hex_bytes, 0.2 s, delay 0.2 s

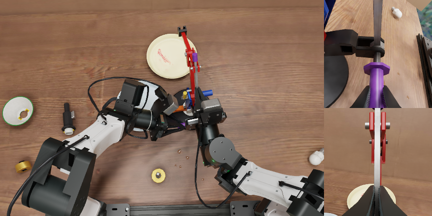R 85 685 278, -19 -5 98, 98 -4 19, 5. L 42 800 215, 91 41 -6, 16 -48 -86, 12. Camera 917, -1 95 32, 100 1 0

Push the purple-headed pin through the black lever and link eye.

8097F87FF80780680CFFF8328058488097FF7EFFFF
